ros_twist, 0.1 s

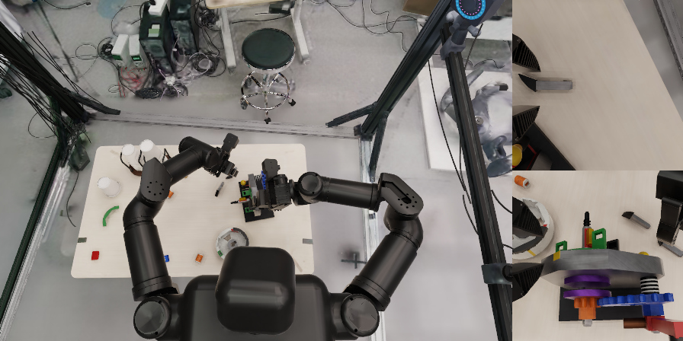R 357 0 172, 4 36 -93, 12 -93 -36, 28. L 551 115 44, 19 -16 -97, -49 -87 4, 35. Camera 48 -5 1288, 38 0 -93, 0 -100 -1

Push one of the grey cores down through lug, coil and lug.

right_twist: {linear: {x: 0.000, y: 0.000, z: 0.000}, angular: {x: 0.00, y: 0.00, z: 0.00}}
right_gripper: {position: 0.028}
left_twist: {linear: {x: 0.021, y: -0.017, z: -0.011}, angular: {x: 0.09, y: 0.00, z: -0.02}}
left_gripper: {position: 0.035}
